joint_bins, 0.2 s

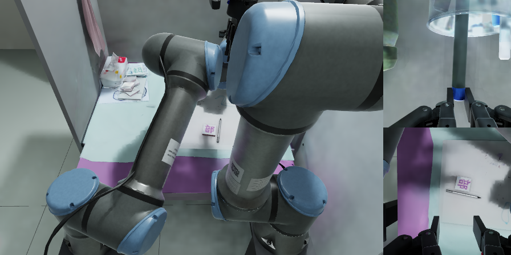R joints 85 -100 97 -80 -82 -98, 395 -126 337, -12 14 -98, 99 4 -12, 42. L joints -115 -152 -64 25 100 175, 848 -221 204, 95 -24 -18, 24 97 -3, 15. Camera -335 6 756, 71 -2 -70, -1 -100 1

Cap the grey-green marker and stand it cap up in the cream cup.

128 128 128 128 128 128 122 128 125 129 129 128 128 0
